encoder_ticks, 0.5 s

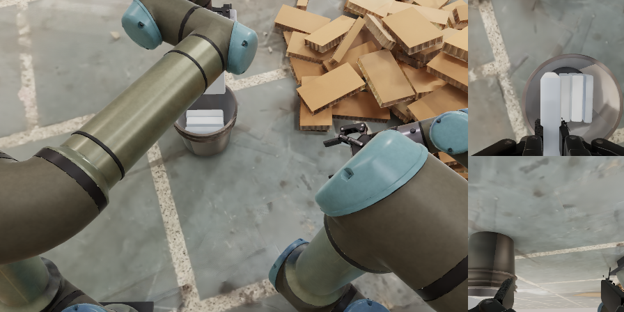R joints 43 -86 121 -77 -55 -153, 380 -247 203, 0 84 -54, -100 0 0, 87. L joints 58 -75 85 -105 -87 239, 604 58 303, 9 1 -100, -100 0 -9, 17. Camera -4 -18 1017, 44 0 -90, -1 -100 0
2535,1069,3430,1173,1425,310,87,2708,1199,3014,851,1061,4766,17

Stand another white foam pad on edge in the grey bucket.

2535,1069,3430,1173,1425,310,87,2704,1203,3071,786,1064,4762,0
